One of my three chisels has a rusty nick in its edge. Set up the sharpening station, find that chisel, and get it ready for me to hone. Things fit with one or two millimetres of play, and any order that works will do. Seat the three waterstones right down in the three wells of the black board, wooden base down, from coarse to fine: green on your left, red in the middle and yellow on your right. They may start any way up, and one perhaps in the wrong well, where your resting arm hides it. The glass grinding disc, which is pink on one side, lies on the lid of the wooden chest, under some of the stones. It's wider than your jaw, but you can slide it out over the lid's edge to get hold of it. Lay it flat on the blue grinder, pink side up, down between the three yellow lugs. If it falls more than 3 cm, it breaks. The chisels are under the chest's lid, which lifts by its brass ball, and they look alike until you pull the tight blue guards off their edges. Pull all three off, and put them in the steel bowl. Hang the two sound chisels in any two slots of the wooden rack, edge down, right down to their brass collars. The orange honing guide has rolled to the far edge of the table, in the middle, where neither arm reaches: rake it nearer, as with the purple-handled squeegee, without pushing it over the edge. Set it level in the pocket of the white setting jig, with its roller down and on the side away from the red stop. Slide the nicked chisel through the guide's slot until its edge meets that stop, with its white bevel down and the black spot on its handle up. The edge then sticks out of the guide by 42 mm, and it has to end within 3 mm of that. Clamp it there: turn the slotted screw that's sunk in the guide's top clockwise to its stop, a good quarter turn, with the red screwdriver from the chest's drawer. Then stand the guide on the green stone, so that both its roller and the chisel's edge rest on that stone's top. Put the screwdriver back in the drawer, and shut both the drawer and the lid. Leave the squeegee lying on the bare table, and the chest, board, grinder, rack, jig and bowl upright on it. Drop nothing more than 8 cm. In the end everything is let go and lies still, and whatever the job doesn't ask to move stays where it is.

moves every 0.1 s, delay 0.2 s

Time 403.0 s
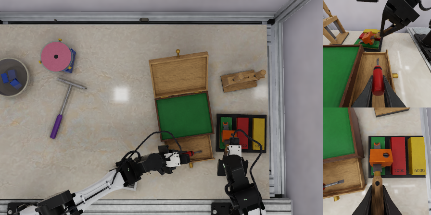C588 R566791223503588548600498498020 L527792222588544514516500401019

R500502498
R500501498
R501501498
hold
R500501498
R500501498
R500501498
R500501498
R500501498
R500501498
R500501498499500500522
R500501498499500500522
R500501499499500500521
R497493510505501501500
R495488516508501502500
R495488516508500502500
R496488515508500502500
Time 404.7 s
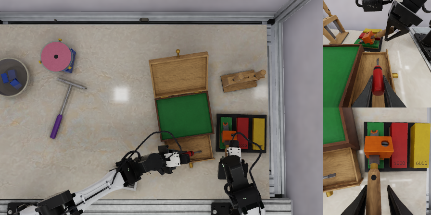C588 R567795218505592540600496498041 L527793221588545514516499401019

R495475508508500502500 L499500499
R496463499507500501500 L498502499
R496456491505500500500 L498503500
R493465498503499499500 L497505500
R491478508500499497500 L497507499
